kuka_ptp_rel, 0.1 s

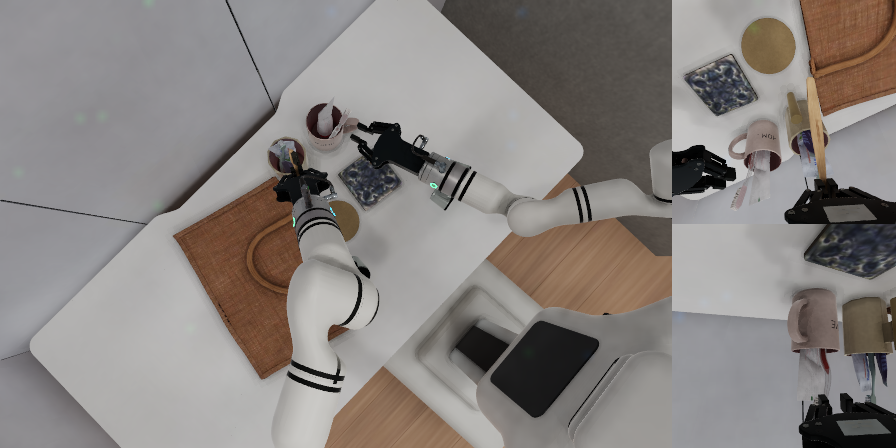R joints 19 109 -144 -76 -73 41 294, 488 -109 165, 95 22 -23, -24 97 -5, 19. L joints -71 -87 137 78 -52 -54 138, 511 30 225, 55 -27 -79, 50 86 5, 7. Camera 369 82 916, 5 -5 -100, -73 -69 0

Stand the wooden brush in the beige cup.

R: GRIP(18.5)
L: PTP_REL {A1 0.99, A2 -3.12, A3 0.08, A4 1.29, A5 10.17, A6 -1.54, A7 -8.59}
L: GRIP(0.0)
